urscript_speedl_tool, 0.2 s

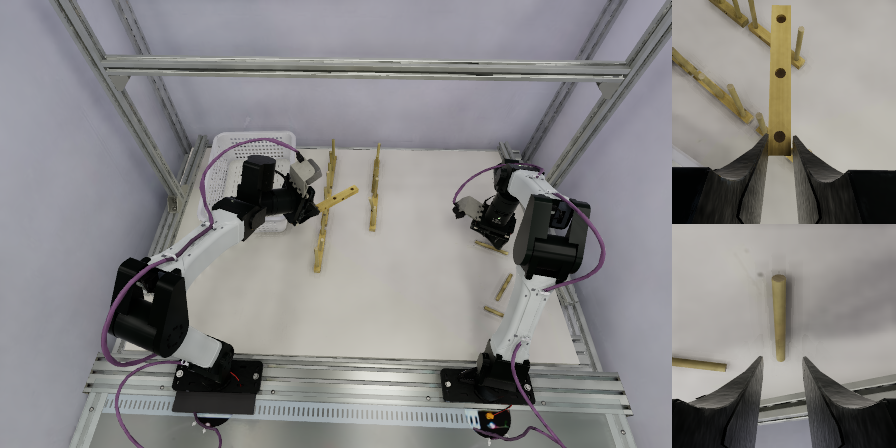R 441 890 541, 0 100 -2, 43 2 90, 29. L -62 732 548, 74 47 48, 55 -1 -83, 17. Camera 928, -1 83 56, 100 1 0

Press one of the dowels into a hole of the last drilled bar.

speedl(in_tool([-0.002, 0.002, 0.028, 0.00, 0.00, 0.00]), a=5) # right
rq_move(166) # right
speedl(in_tool([0.000, 0.000, 0.000, 0.00, 0.00, 0.00]), a=5) # left
rq_move(255) # left
